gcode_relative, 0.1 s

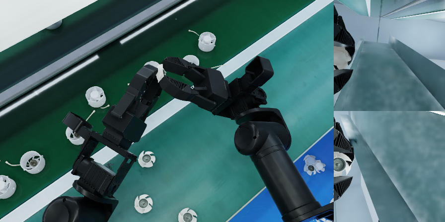R 496 9 243, 8 84 54, 99 -2 -12, 39. L 501 31 232, 78 -57 27, -12 29 95, 38. Camera 148 37 768, 45 -4 -89, -9 -100 0

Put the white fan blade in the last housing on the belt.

T1 G91 G1 X0.0 Y0.0 Z0.0 A0.0 B0.0 C0.0 S34.9
T2 G91 G1 X0.0 Y0.0 Z0.0 A0.0 B0.0 C0.0 S31.3
